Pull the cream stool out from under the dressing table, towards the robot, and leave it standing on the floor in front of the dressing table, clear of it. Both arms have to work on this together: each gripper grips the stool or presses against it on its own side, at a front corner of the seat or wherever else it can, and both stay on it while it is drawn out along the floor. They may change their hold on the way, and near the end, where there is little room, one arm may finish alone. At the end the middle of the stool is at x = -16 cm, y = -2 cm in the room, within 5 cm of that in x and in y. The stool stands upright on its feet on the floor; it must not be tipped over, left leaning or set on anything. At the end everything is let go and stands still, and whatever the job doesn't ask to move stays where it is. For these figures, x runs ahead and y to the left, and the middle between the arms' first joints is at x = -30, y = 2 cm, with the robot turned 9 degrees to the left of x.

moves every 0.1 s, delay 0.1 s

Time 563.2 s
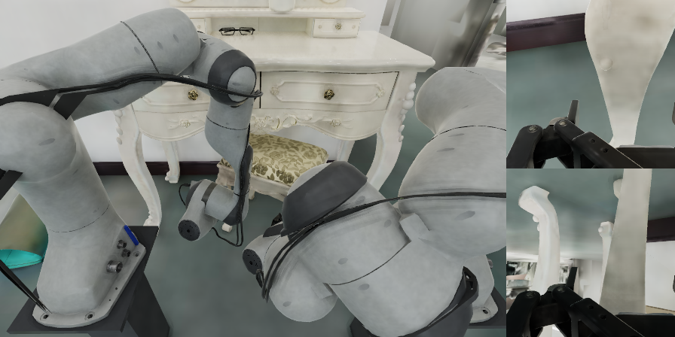C538 R544686408552542574418501557087e530565292 L470691444519548586597501478087e477542388

R506498509498498502500e493495508 L504498510
R506498510498498502500e492494510 L504499508
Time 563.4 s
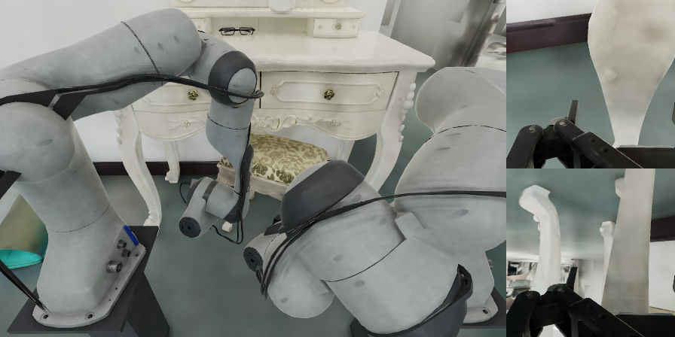C538 R545686409552542574418501558087e529565293 L470691446519548586597501477087e477542387

R507498510498498502500 L503499508
R506498507 L501500507e505502493
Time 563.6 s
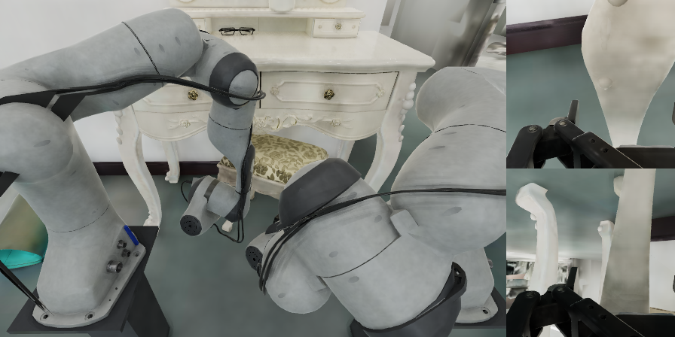C538 R546686411552542574418501557087e528565294 L471691447520548586597500477087e478542387

R504497504498499502460 L499500505500499499460e505502493
R501497501499499502460 L499500503500499499460
